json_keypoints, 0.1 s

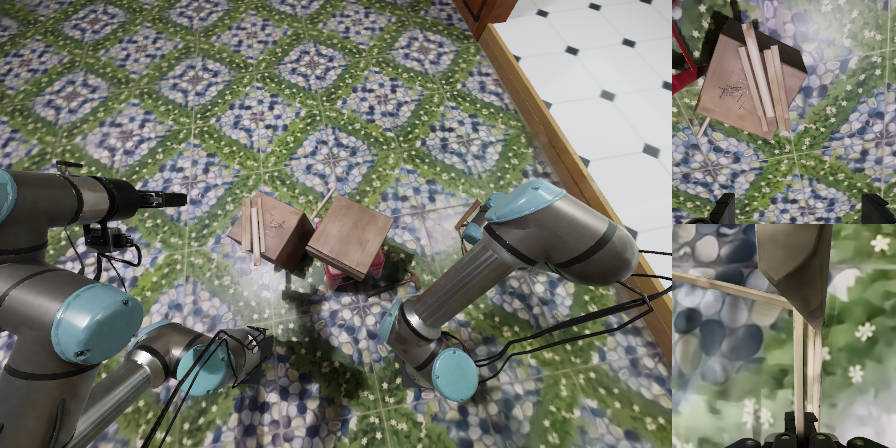R 466 -639 -238, -12 -23 -97, -29 94 -19, 7. L 375 377 314, 47 1 -88, 1 100 2, 87. Camera 132 -22 799, 36 2 -93, 2 -100 -1
{"right": {"points": [479.4, -611.3, -122.4, 469.4, -651.2, -235.9, 461.7, -626.1, -240.9]}, "left": {"points": [319.0, 375.3, 420.3, 375.4, 430.8, 315.3, 374.8, 323.4, 313.2]}}

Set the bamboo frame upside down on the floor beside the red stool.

{"right": {"points": [479.3, -611.2, -126.4, 468.4, -648.1, -240.5, 462.7, -629.3, -244.3]}}
